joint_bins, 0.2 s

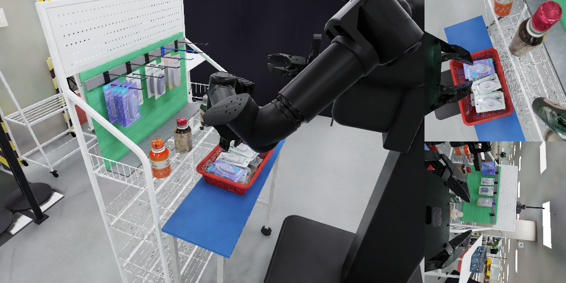R joints 57 -1 -7 -141 -3 -10 11, 340 -233 278, 99 15 7, 14 -99 9, 89. L joints -41 31 -65 -98 132 53 85, 352 64 35, 9 -3 -100, -35 -94 -1, 49. Camera 50 872 618, 36 -76 -54, -91 -42 0

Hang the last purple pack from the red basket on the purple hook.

128 128 128 128 128 128 128 255 121 121 124 161 125 146 110 144
